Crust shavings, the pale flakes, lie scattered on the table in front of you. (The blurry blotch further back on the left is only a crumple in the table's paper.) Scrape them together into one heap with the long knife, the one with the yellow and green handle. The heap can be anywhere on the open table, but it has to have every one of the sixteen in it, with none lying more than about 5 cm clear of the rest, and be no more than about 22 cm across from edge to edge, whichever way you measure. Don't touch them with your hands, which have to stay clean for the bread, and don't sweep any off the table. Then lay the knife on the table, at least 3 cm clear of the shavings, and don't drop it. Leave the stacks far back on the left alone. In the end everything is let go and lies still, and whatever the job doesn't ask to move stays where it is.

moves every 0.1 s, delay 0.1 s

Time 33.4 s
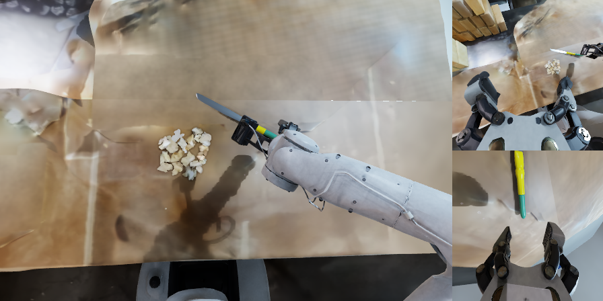C579 R555692298515591539541458581069e604598234 L419599268523558578596498473120e374605160

done
